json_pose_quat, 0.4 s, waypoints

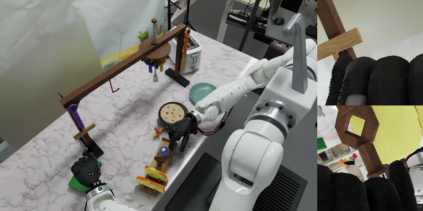R 250 160 124, -59 77 -24, -75 -63 -21, 28, tips 17 -135 208, 30 -158 194, 12 -122 113, 25 -126 115, 25 -115 98. L 474 449 199, 47 -42 -78, 85 -3 53, 48, tips -25 137 196, -14 190 200, -8 130 109, -4 126 98, 9 126 85. Camera 41 551 1052, 36 -46 -81, -79 -61 0
{"right": {"position": [0.250, 0.160, 0.124], "rotation": [0.333, -0.738, 0.270, 0.521], "gripper": 0.028, "thumb": [0.017, -0.135, 0.208], "index": [0.030, -0.158, 0.194], "middle": [0.012, -0.122, 0.113], "ring": [0.025, -0.126, 0.115], "little": [0.025, -0.115, 0.098]}, "left": {"position": [0.474, 0.449, 0.199], "rotation": [0.330, 0.718, 0.612, 0.044], "gripper": 0.048, "thumb": [-0.025, 0.137, 0.196], "index": [-0.014, 0.190, 0.200], "middle": [-0.008, 0.130, 0.109], "ring": [-0.004, 0.126, 0.098], "little": [0.009, 0.126, 0.085]}}

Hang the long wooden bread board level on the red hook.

{"right": {"position": [0.254, 0.165, 0.124], "rotation": [0.346, -0.588, 0.426, 0.594], "gripper": 0.032, "index": [0.030, -0.157, 0.194]}, "left": {"gripper": 0.047, "thumb": [-0.025, 0.136, 0.196], "index": [-0.014, 0.191, 0.200], "middle": [-0.009, 0.130, 0.109]}}
